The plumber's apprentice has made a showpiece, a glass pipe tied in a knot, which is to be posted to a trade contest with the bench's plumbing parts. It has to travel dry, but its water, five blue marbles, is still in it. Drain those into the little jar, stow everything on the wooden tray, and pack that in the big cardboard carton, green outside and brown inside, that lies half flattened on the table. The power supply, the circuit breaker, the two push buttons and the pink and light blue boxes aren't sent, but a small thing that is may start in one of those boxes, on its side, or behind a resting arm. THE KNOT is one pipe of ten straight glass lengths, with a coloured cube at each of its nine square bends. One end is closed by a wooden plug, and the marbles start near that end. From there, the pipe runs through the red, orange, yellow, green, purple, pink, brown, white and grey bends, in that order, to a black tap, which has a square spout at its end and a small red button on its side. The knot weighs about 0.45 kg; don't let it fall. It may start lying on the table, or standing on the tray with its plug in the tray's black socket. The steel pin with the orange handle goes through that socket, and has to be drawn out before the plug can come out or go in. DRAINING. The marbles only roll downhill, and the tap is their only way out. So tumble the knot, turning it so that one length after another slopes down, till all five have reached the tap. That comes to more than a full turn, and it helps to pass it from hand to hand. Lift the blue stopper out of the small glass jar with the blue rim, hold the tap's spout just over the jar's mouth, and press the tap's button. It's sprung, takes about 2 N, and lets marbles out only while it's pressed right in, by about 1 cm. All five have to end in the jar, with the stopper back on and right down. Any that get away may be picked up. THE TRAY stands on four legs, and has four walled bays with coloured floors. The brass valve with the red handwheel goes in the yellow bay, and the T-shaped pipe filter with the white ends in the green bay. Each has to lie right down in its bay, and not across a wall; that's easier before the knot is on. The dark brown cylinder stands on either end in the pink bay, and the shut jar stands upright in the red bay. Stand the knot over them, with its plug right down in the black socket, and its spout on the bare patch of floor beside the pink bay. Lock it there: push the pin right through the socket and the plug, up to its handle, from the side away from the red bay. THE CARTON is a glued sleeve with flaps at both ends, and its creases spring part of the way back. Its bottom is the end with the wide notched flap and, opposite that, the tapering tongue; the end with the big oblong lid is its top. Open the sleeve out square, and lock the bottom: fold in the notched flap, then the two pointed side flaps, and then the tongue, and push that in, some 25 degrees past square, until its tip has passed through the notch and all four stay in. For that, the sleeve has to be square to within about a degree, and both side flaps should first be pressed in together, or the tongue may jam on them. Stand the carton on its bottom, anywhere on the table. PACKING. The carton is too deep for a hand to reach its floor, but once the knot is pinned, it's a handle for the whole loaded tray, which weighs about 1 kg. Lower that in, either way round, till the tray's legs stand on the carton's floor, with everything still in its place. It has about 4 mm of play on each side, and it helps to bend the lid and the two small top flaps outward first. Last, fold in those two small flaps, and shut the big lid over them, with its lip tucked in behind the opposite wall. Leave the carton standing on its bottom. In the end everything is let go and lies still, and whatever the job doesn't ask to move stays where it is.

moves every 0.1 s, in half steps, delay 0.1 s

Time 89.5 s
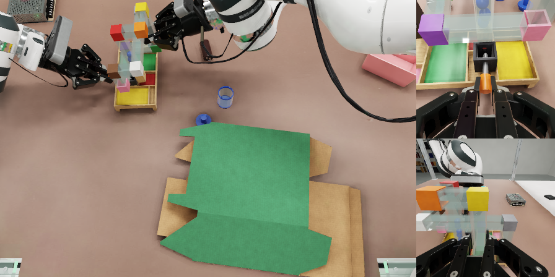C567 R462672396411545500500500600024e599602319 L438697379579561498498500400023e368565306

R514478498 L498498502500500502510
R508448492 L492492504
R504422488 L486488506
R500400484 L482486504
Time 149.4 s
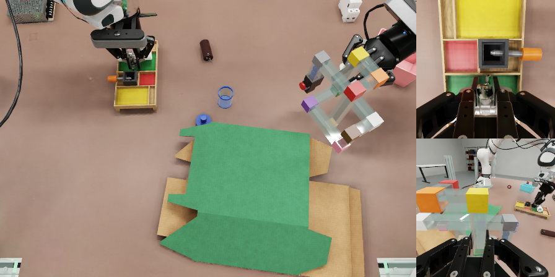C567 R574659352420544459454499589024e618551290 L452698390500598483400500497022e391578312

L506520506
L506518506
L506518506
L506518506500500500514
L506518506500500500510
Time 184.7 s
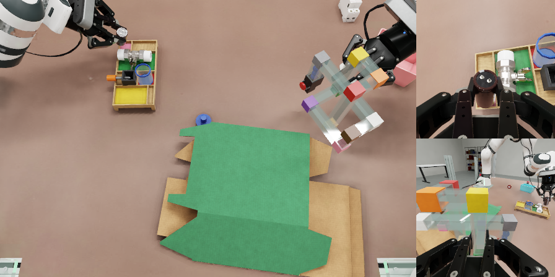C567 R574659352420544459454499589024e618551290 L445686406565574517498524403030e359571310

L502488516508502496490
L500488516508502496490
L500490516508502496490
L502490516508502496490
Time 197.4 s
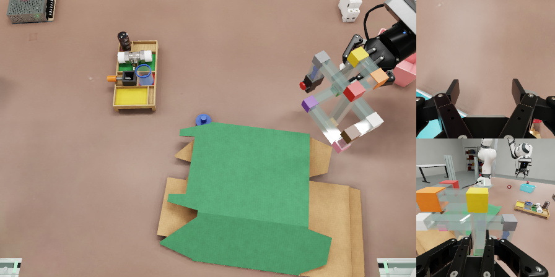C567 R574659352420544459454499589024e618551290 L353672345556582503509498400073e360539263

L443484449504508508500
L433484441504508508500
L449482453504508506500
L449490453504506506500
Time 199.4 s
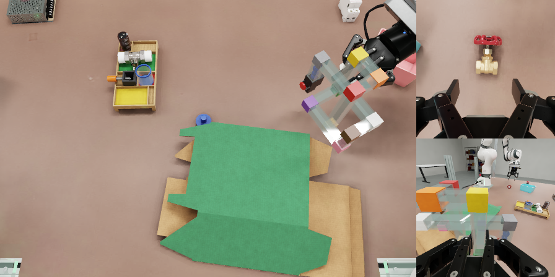C567 R574659352420544459454499589024e618551290 L325689319540591503511498401073e354539260

L500520506504508496500
L500514508504508496500
L500510510504508496500
L498506510504508496500
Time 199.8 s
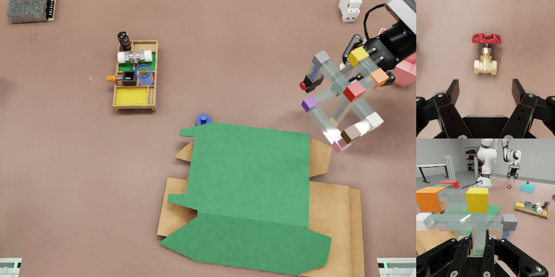C567 R574659352420544459454499589024e618551290 L325691319540591503511498401073e353539260

L498504510504508496500
L498504510504508496500
L498504510504506496500
L498502512
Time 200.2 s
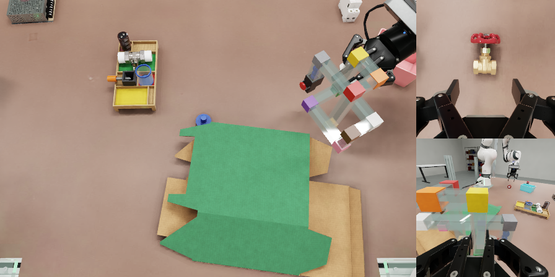C567 R574659352420544459454499589024e618551290 L325691318541591503509499400073e352540260

L498500512
L500500510
L502498506
hold
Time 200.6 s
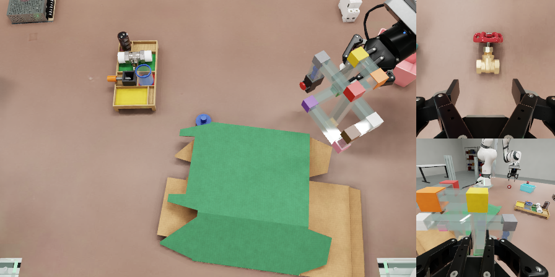C567 R574659352420544459454499589024e618551290 L325692320542591504508501400073e350540261

L502496498
L502496496
L502496496
L502496496
L502496496
L502496496
L500496496
L500496498
hold
L504508498
L508518496
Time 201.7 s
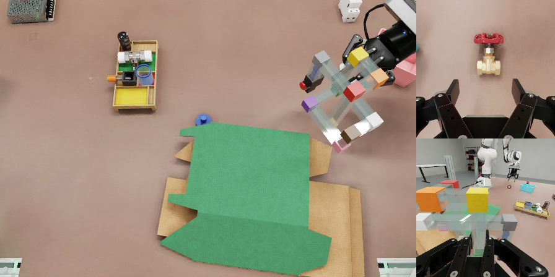C567 R574659352420544459454499589024e618551290 L325692320543590503507500400073e349540261

L516532496
L522548494
L518546496
L520550498
L518550502
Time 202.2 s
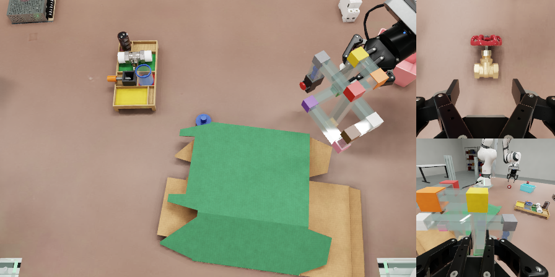C567 R574659352420544459454499589024e618551290 L327695319542591503507500400073e348541262

L516548502
L514540502
L512538502
L512534502
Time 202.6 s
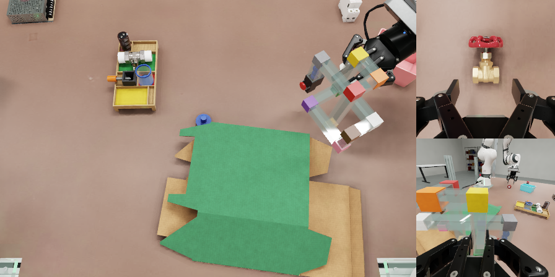C567 R574659352420544459454499589024e618551290 L329699319543590503507500400073e344542263

L512534502
L510532500
L510532500
L510534500
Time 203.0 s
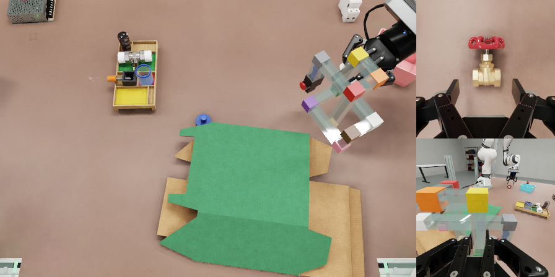C567 R574659352420544459454499589024e618551290 L330701319543590503507500400073e342543264

L510530500
L508526500
L506522500
L504518498
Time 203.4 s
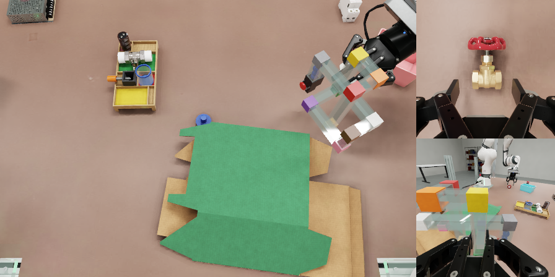C567 R574659352420544459454499589024e618551290 L331703320543590503507500400073e341544265

L504516500500498502460
L504516500500498502460
L504516498500498502460e480508498
L504512498500498500460e482506498
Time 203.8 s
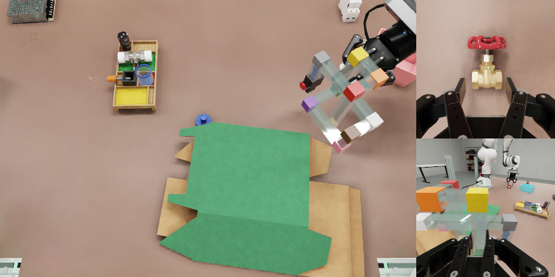C567 R574659352420544459454499589024e618551290 L331704319542591503507501400041e340544265

L504506500500498500460
L504506500498498500460
L504506500498498500460
L504506500
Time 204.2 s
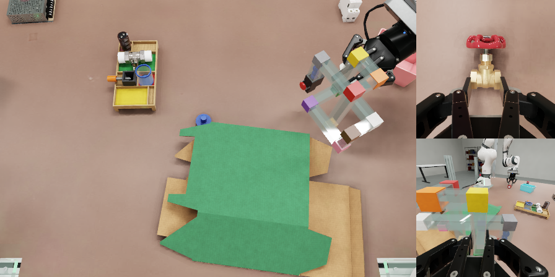C567 R574659352420544459454499589024e618551290 L331704319542591504507500400041e339544265

L504506500
L504506500
L504506500
L504506500
L504506500
L504506500
L504506500
L504506500
L504506500
L504506500
L504506500
L504506500
L504506500
L504506500
L504506500
L504506500
L504492500
L504476500
L518458504
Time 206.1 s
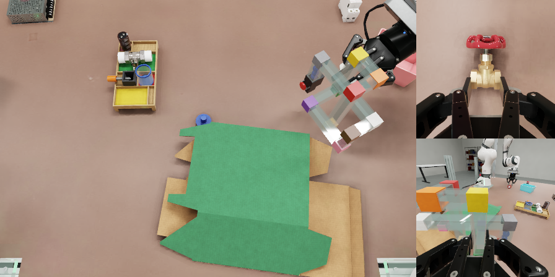C567 R574659352420544459454499589024e618551290 L331704320542591503507500400041e340544265

L530440511
L552430519
L567426525500500502490
L562434519
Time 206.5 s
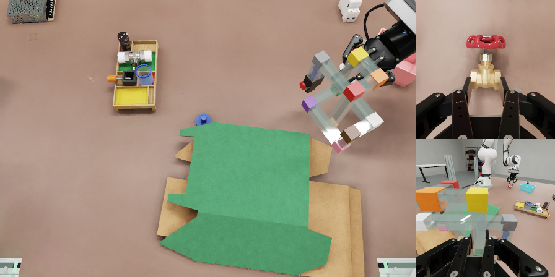C567 R574659352420544459454499589024e618551290 L337700323544590504507501400041e344543265

L570446518
L576456520
L585460526
L566466521
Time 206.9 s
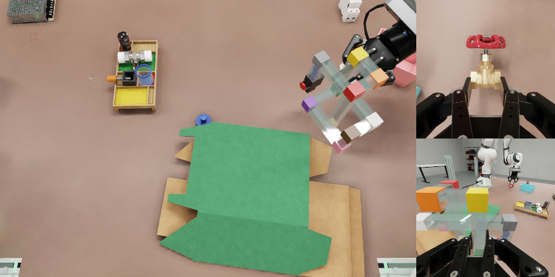C567 R574659352420544459454499589024e618551290 L348696327543590503506500400041e353540265

L566466523
L565466527
L575466534502498504490
L559470527
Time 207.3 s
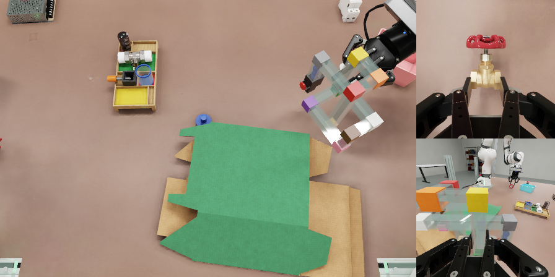C567 R574659352420544459454499589024e618551290 L359694331544590502505499400041e359540265

L561470529
L563470533
L575468538502498504490
L559470533
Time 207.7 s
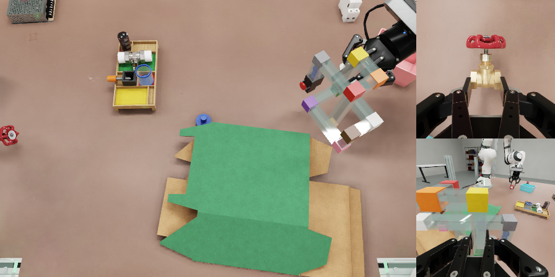C567 R574659352420544459454499589024e618551290 L369693334543590501505499400041e362539266

L563468539
L567464545
L579464554
L563466547
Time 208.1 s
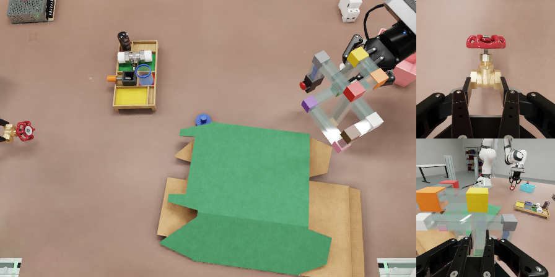C567 R574659352420544459454499589024e618551290 L379692337542591500504498400041e365539266

L569466548504498500490
L573468550
L585468556
L571472550
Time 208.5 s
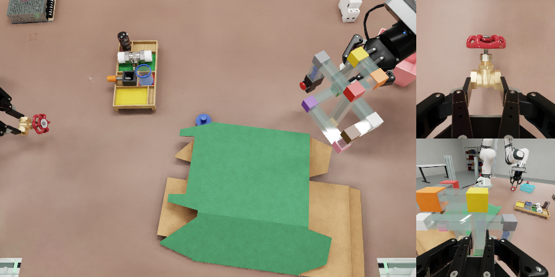C567 R574659352420544459454499589024e618551290 L388690342540591500504498400041e367539266

L579474550504500496490
L583476552
L593476556
L575478548
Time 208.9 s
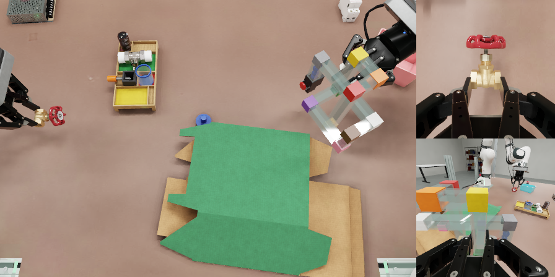C567 R574659352420544459454499589024e618551290 L399688346539592501503500400041e368540268

L579478550502500494490
L581478550
L591476556
L577478548
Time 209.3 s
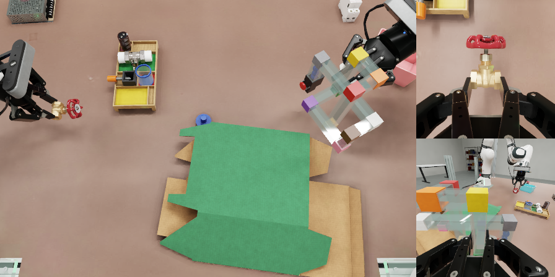C567 R574659352420544459454499589024e618551290 L409687351540592501503500400041e366541272

L579478550e495514536
L579478552e499516538
L585478556500500496490
L571478550
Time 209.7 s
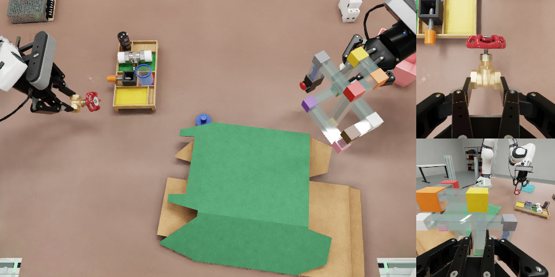C567 R574659352420544459454499589024e618551290 L420685355540592501503500400041e365543277

L575478550
L575480552
L583480556500500498490
L587490558
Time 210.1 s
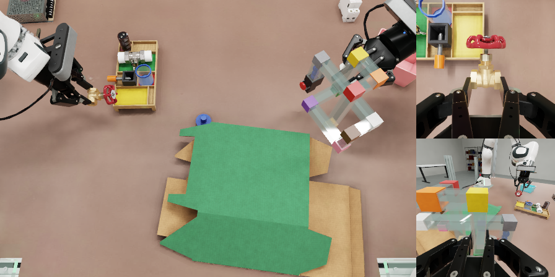C567 R574659352420544459454499589024e618551290 L431684359540592501502500400041e366546282

L581498554
L565502549
L545514541
L527518535
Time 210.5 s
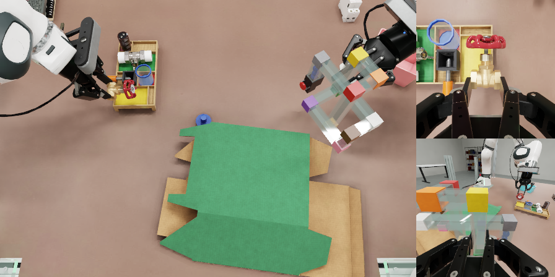C567 R574659352420544459454499589024e618551290 L441686363541591501501500400041e367549289

L517518530
L511514528
L509502526
L507498526
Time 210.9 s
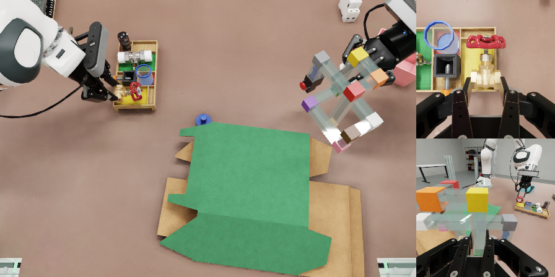C567 R574659352420544459454499589024e618551290 L443691364541591500501500400041e367553293

L507498526
L505500524
L505502524
L506500522
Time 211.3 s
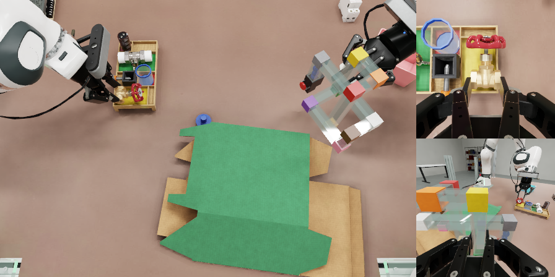C567 R574659352420544459454499589024e618551290 L443693364541591500502500400041e367554295

L506496522
L505490524
L503486524
L503484524
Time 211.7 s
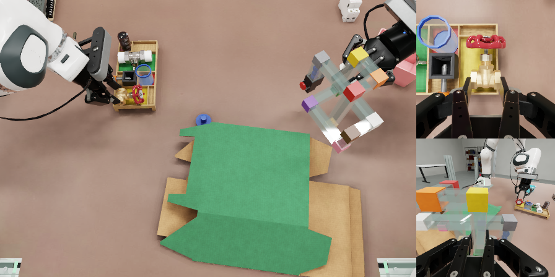C567 R574659352420544459454499589024e618551290 L443695364541591500502499400041e367555296

L503484524
L504486520
L502490510
L500494502
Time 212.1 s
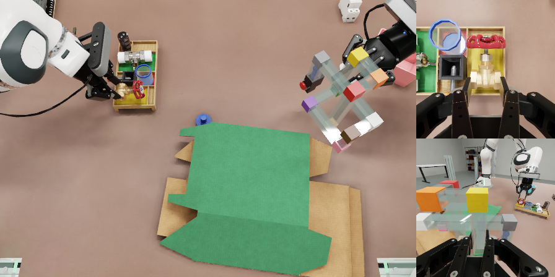C567 R574659352420544459454499589024e618551290 L444693368542591502503501400041e367555296

L498498496
L496500496
L496500496
hold
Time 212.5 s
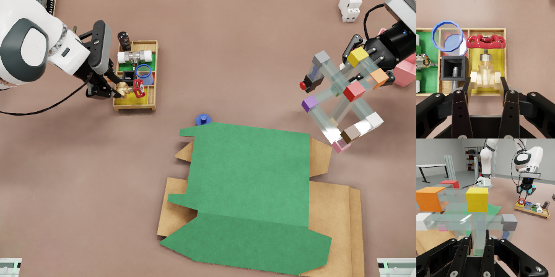C567 R574659352420544459454499589024e618551290 L444693367542591501502500400041e367555297

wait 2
L498500498
L498504498
L496508498
L496514498
L496520498
L498524498
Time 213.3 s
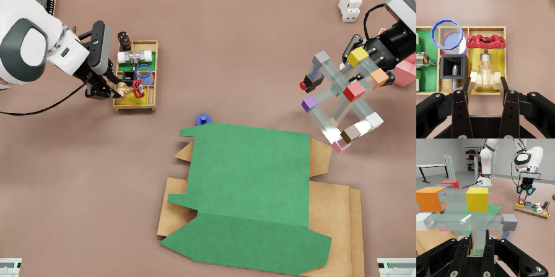C567 R574659352420544459454499589024e618551290 L443693368541591501502500400041e367555297

L500526496
L502524498
L504520500
L504514502
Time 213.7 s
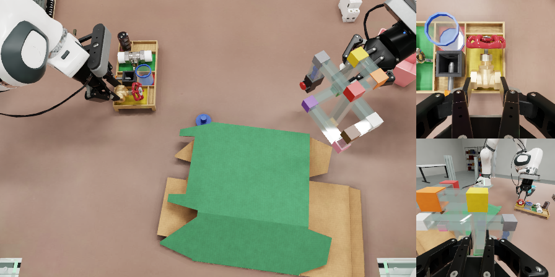C567 R574659352420544459454499589024e618551290 L443695367541591500502499400041e367556298

L506512504
L506510506
L506508506504500498514
L504508504502500498508
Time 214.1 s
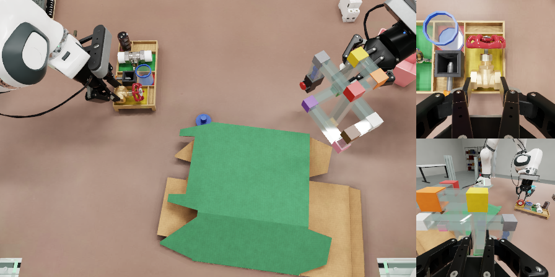C567 R574659352420544459454499589024e618551290 L443696367541591501502500400041e367557298

L502508502502500498508
L500504502500502498506
hold
hold
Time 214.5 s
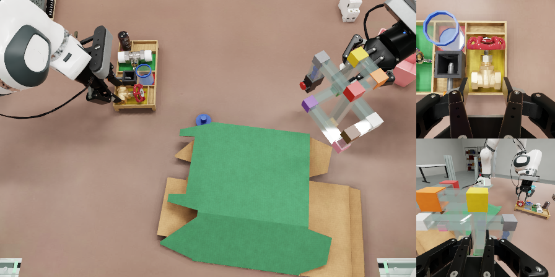C567 R574659352420544459454499589024e618551290 L443697367541591501503500400049e367557299

hold
hold
hold
hold
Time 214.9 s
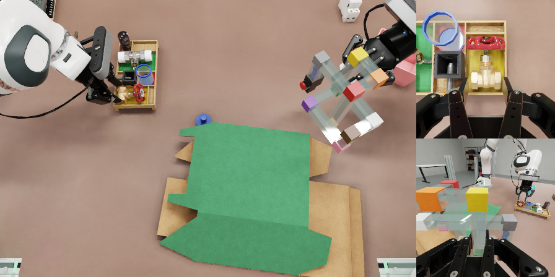C567 R574659352420544459454499589024e618551290 L443697367541591501502500400049e367557299

hold
hold
L502498496
L502498494
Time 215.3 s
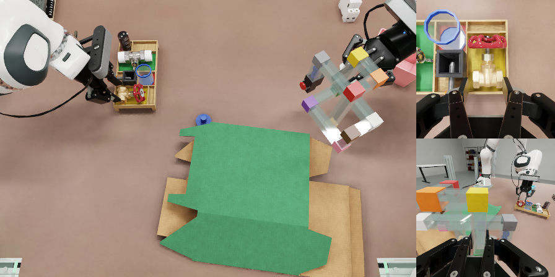C567 R574659352420544459454499589024e618551290 L443697368542591501502500400049e367558299

L502500494
L502500496
L502500496
L502500496
L502500496
L502500496
L502500496
L502500496
L502500496
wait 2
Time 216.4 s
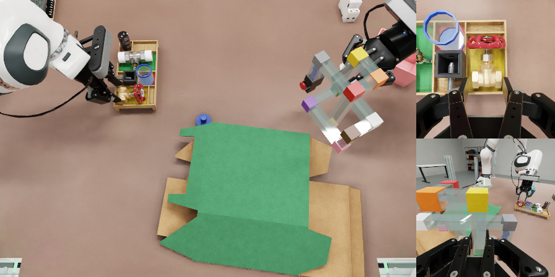C567 R574659352420544459454499589024e618551290 L443697367542591500501500400049e367558299

hold
L496500502
L494500502
L490488502
L486478502
L478450502
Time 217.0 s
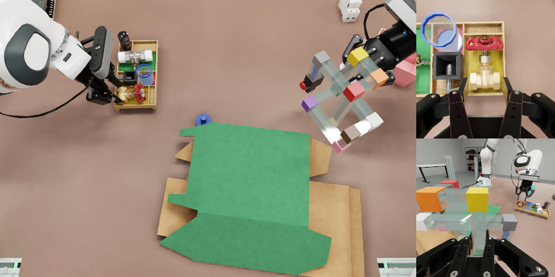C567 R574659352420544459454499589024e618551290 L444697367542591500501499400049e366557299

L470424501
L472402497498492504500
L474392491498488508500
L492404484492476512500
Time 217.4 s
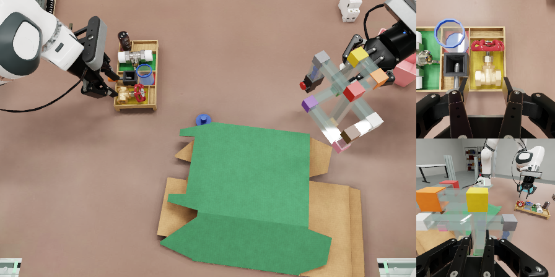C567 R574659352420544459454499589024e618551290 L442687368544590500503498400049e365554294

L508422478488466514500
L525446473484456516500
L537462473482450516500
L541474475482446516500
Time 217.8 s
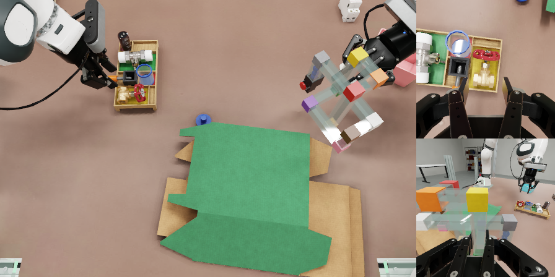C567 R574659352420544459454499589024e618551290 L446678366540592500520491402049e370548287

L538478481482446516500
L536476489484446516491
L538472495486446516491
L540470497486446518492
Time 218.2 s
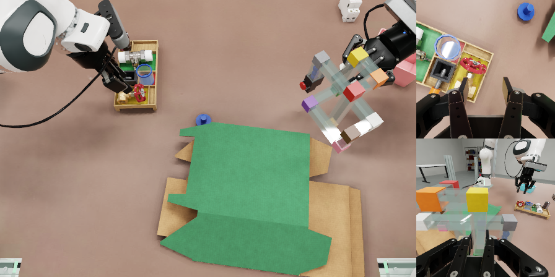C567 R574659352420544459454499589024e618551290 L454678362535594500545483412041e376547284

L542470497486446518500
L542468497486446516500
L542468499486446516500
L542468499488444516500
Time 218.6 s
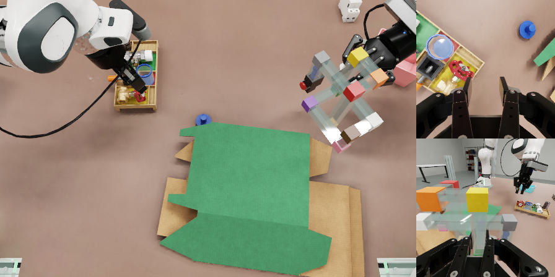C567 R574659352420544459454499589024e618551290 L462676359529596499567479429040e381547283

L542470499490444516500
L546470499490444516500
L548472499490444514500
L548474501492444514500
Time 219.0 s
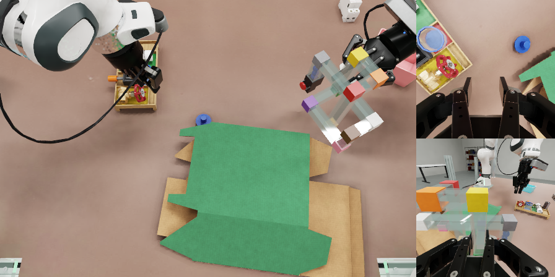C567 R574659352420544459454499589024e618551290 L470673357522597499585480451040e386548282

L550478503492444514500
L550482503492444514500
L554484505492444514500
L556486505494444514500
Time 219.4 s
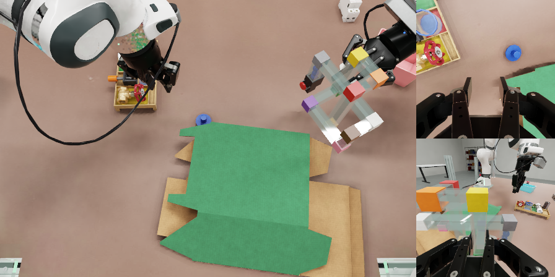C567 R574659352420544459454499589024e618551290 L477669354517599499596484477040e390549281

L558488507494444514500
L558488507496444514500
L558488507496442514500
L558488509498442514500
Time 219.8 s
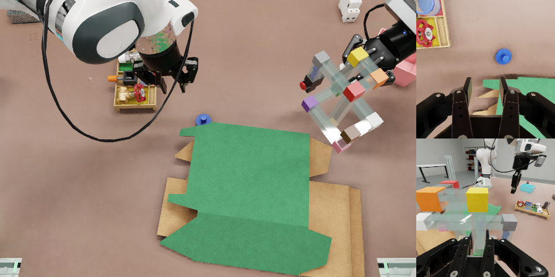C567 R574659352420544459454499589024e618551290 L485668352511599499599489505040e395551282

L558488509498442514500
L558488509500444516500
L556490511500446514500
L542494515502460512500
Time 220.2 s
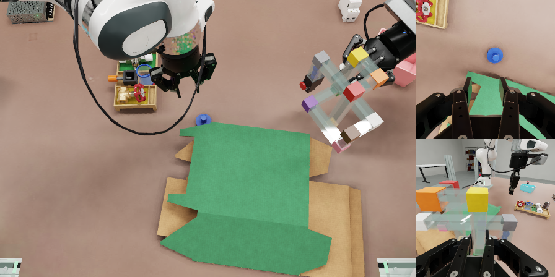C567 R574659352420544459454499589024e618551290 L493666349505600498595495532040e400554283

L534506517502468510500
L526514519504472510500
L522518518504474508500
L518518518504480508500
